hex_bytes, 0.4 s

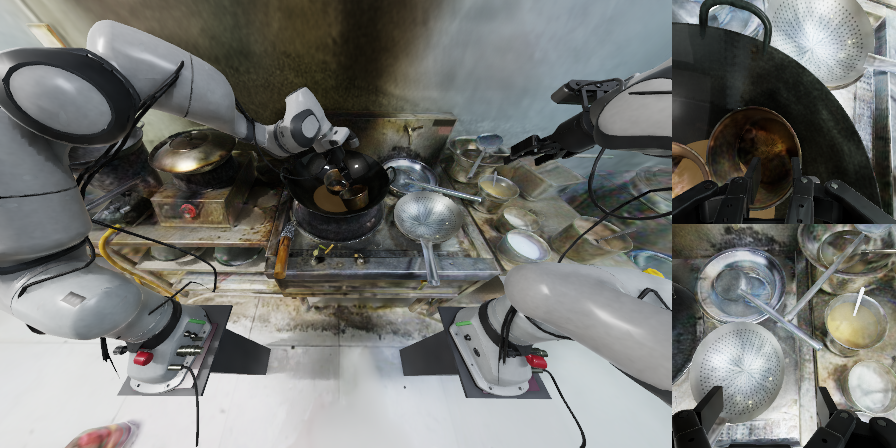R 526 299 475, 0 86 51, 100 2 -3, 83. L 63 479 614, 52 85 -7, 19 -19 -96, 31. Camera 645, 0 77 63, 100 0 0

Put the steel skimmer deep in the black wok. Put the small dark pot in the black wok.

BE0A16B767256C8A3A50355B4315459726B3772958
